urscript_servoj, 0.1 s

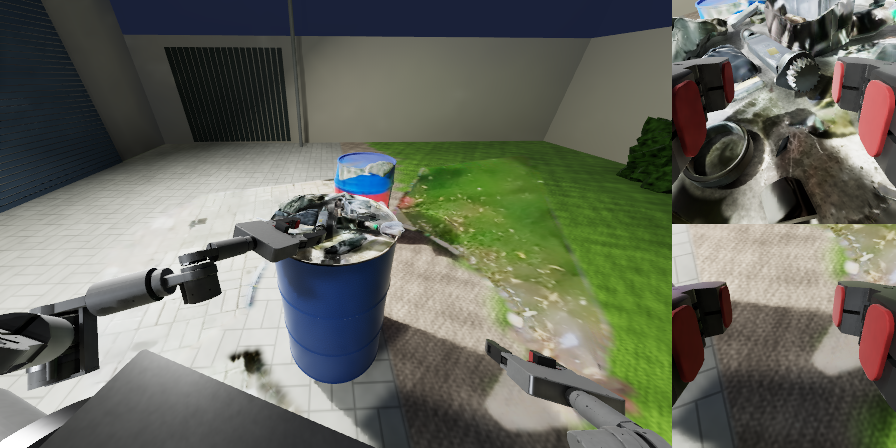R joints 104 -89 71 90 -12 -58 -158, 705 -415 657, 75 -2 -67, 0 -100 2, 106. L joints -108 -47 139 -121 13 52 -54, 805 352 926, 91 -19 -38, -27 -95 -17, 106. Torso joints 478. Base. Head 18 33. Camera 127 16 1430, 80 26 -54, 31 -95 0
servoj([1.8236, -1.5504, 1.2364, 1.5644, -0.2094, -1.0092, -2.7548]) # right
rq_move(0) # right
servoj([-1.8851, -0.8164, 2.4178, -2.1121, 0.2306, 0.9030, -0.9364]) # left
rq_move(0) # left
set_torso([0.478])
set_base([0.000, 0.000, 0.0000])
set_head([0.3135, 0.5743])

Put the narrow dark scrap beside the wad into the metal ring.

servoj([-2.1801, -0.6124, 2.5242, -2.0249, -0.2706, 0.7836, -0.6961]) # left
